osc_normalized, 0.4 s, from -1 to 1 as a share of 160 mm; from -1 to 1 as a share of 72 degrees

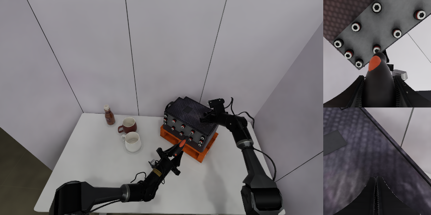R 492 -209 265, 71 30 -64, 39 -92 -1, 0. L 293 -63 239, 82 -58 4, 42 64 64, 32. Camera -66 8 901, 68 2 -74, 6 -100 3

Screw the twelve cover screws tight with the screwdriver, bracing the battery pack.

[0.000, 0.000, 0.000, 0.000, 0.000, 0.000, 1.00, 0.004, -0.025, 0.000, -0.006, 0.000, 0.000, 1.00]
